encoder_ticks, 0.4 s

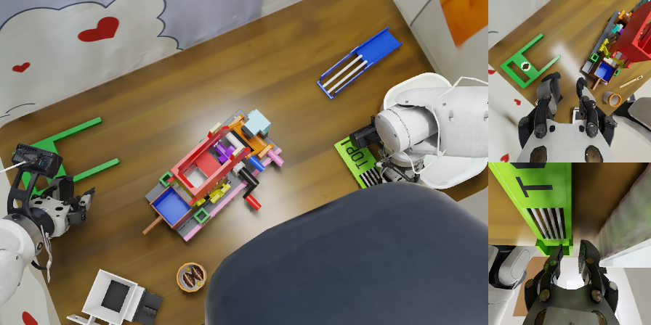R joints 8 -20 -43 -111 11 34 63, 185 -346 40, -36 -3 -93, 7 -100 0, 31. L joints 13 -12 -1 -113 5 -7 -35, 418 243 201, 40 -48 -78, -64 -76 14, 28. Camera 179 25 1030, 20 -9 -98, -42 -91 0
2135,1825,1557,788,2177,2438,2763,31,2199,1910,2034,763,2105,1972,1650,28

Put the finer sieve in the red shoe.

2127,1821,1557,792,2179,2437,2755,25,2199,1910,2034,763,2105,1972,1650,29
